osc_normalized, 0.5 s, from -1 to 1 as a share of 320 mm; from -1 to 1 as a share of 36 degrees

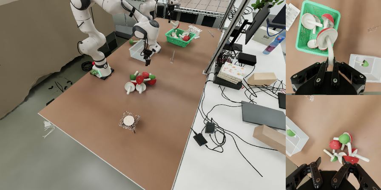R 445 -396 223, -22 6 -97, 63 -75 -19, 81. L 365 386 276, 7 -9 -99, 7 -99 9, 20. Camera 851 -1144 874, -31 51 -80, 87 48 -2

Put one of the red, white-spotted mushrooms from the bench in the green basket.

[0.076, -0.191, -0.080, -0.102, -0.117, 0.231, -0.82, 0.059, 0.211, -0.039, 0.074, 0.034, -0.008, 0.99]
